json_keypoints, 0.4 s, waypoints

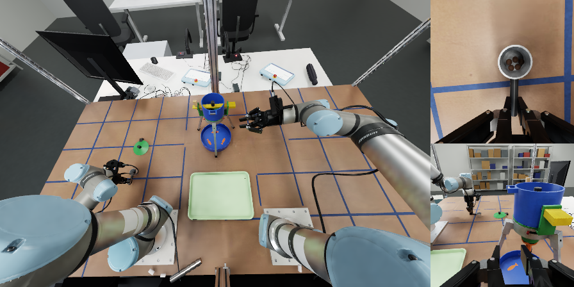R 512 -128 309, 7 94 -34, 100 -8 0, 32. L 288 576 32, 0 0 -100, -10 -100 0, 12. Camera 182 -19 813, 41 4 -91, -2 -100 -5
{"right": {"points": [503.3, -240.4, 349.7, 486.1, -125.9, 308.6, 538.1, -130.0, 308.7]}, "left": {"points": [287.9, 576.0, 152.4, 286.3, 560.6, 32.4, 289.3, 592.3, 32.5]}}

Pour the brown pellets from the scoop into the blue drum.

{"right": {"points": [503.0, -240.3, 349.4, 486.2, -125.8, 308.4, 537.6, -129.8, 308.6]}, "left": {"points": [288.6, 574.7, 161.2, 287.7, 564.9, 41.1, 289.6, 584.8, 41.2]}}
